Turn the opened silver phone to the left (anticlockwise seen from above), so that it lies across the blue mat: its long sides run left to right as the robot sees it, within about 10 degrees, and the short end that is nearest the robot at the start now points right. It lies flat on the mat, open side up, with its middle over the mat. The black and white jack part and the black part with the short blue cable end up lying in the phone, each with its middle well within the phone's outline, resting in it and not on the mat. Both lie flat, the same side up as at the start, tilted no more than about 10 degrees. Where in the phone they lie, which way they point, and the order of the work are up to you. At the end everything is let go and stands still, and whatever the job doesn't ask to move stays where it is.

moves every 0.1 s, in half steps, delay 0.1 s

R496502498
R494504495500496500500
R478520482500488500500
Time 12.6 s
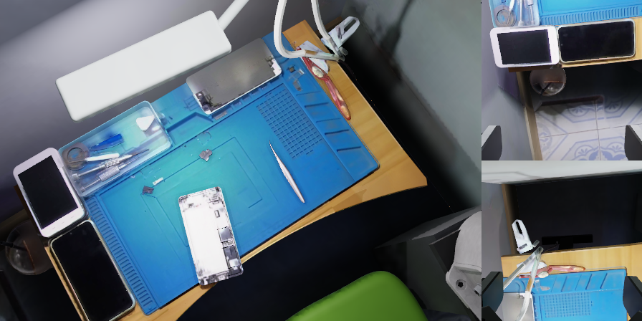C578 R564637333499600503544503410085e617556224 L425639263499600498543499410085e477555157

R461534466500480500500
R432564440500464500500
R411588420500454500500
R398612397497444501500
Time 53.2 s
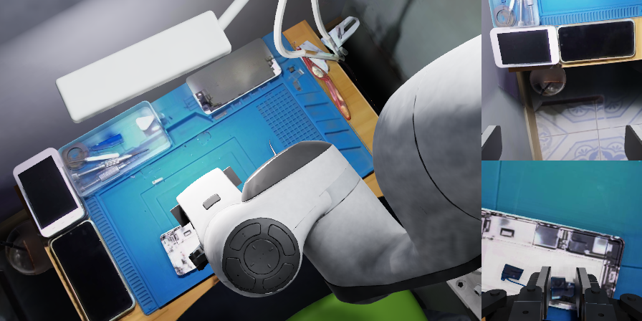C578 R495705267488598516579500561018e567554266 L425639263499600498543499410085e477555157

R492534498
R488528496
R484522496
R482518495
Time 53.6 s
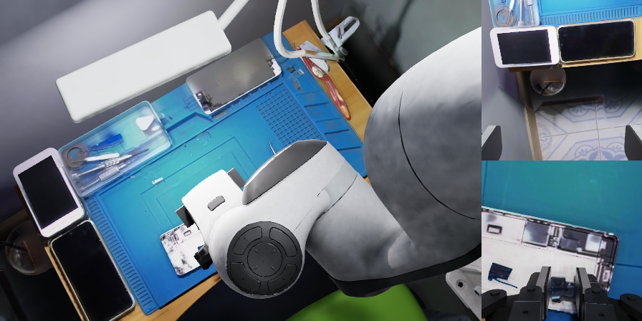C578 R497708267489598517580498561018e565555266 L425639263499600498543499410085e477555157

R482514495
R482512495495500502514
R484512496495500502509
R486508497495500502509
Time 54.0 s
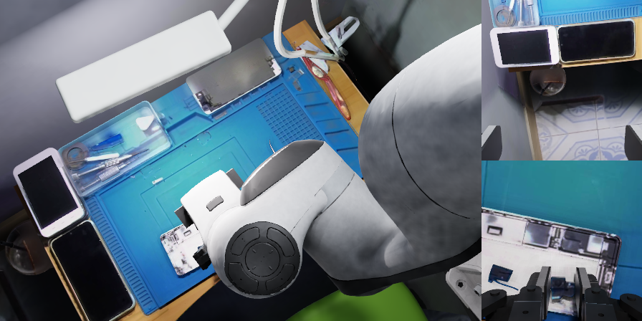C578 R496709267489598517580498561023e564555267 L425639263499600498543499410085e477555157

R490502497
R495480497
R496458498
R501428494492498494519
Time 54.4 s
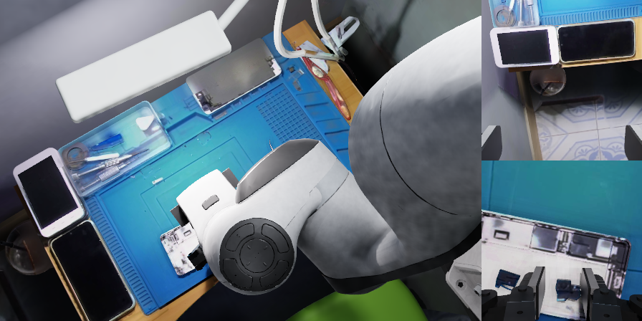C578 R494709267489598515580500560028e563556267 L425639263499600498543499410085e477555157

R509402496488496489519
R522394498483496485534
R535394498482494482525e617456439
R541416499484494483536
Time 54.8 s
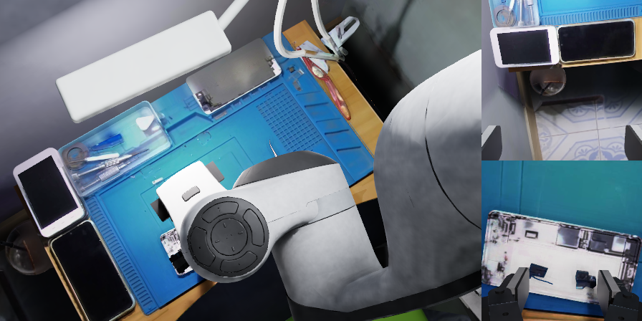C578 R491700264492599507581502558054e570553264 L425639263499600498543499410085e477555157

R541440499486494484527
R535468498490494488518
R530486495493494492508
R523494494497494494500
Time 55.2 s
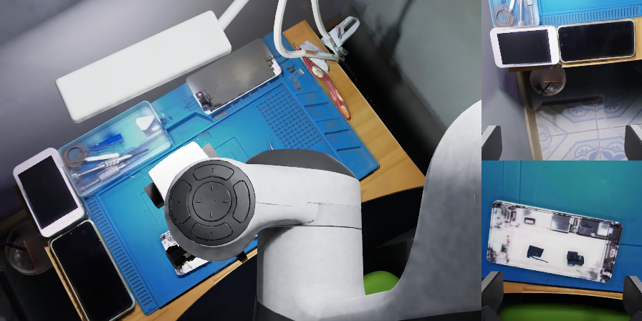C578 R493691265498600502581501559085e578549260 L425639263499600498543499410085e477555157

R523496494496494495500
R521494495496496495500
R517494498
R515492501
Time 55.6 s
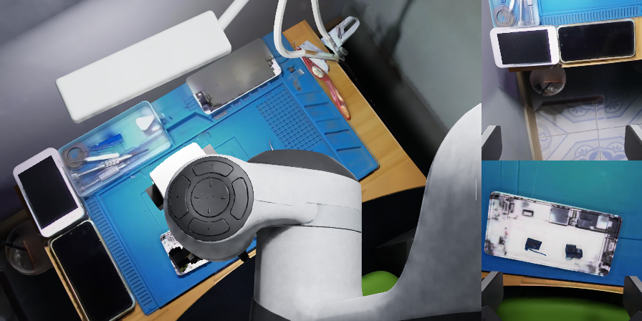C578 R494691264500600500580500560085e579549259 L425639263499600498543499410085e477555157

R512494504
R507496504
R503498504
hold
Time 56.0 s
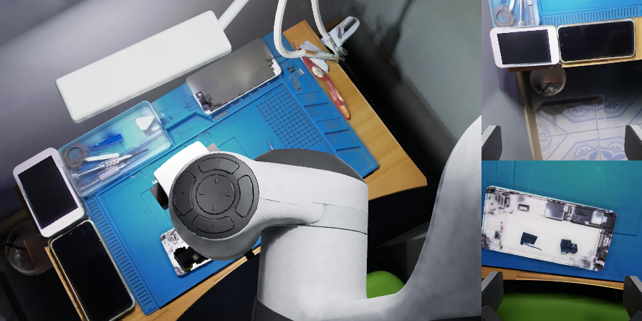C578 R496690264500600499580500561085e580549258 L425639263499600498543499410085e477555157

hold
hold
hold
hold
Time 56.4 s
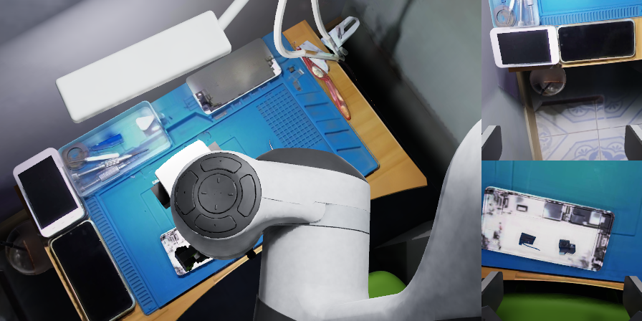C578 R496690264500600500580500561085e581549258 L425639263499600498543499410085e477555157

hold
hold
hold
hold
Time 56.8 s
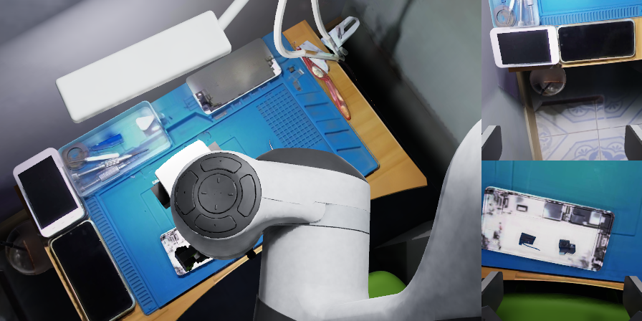C578 R496690264500600500580500561085e581549258 L425639263499600498543499410085e477555157

hold
hold
hold
hold
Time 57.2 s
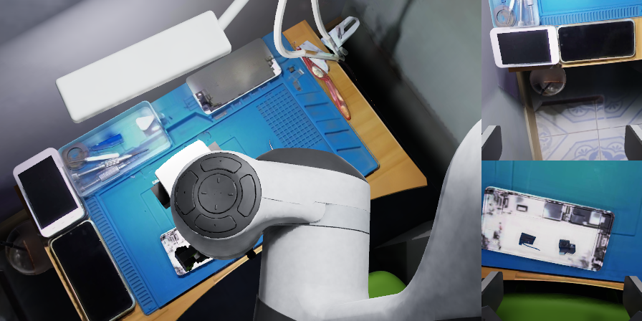C578 R496690264500600500580500561085e581549258 L425639263499600498543499410085e477555157

done
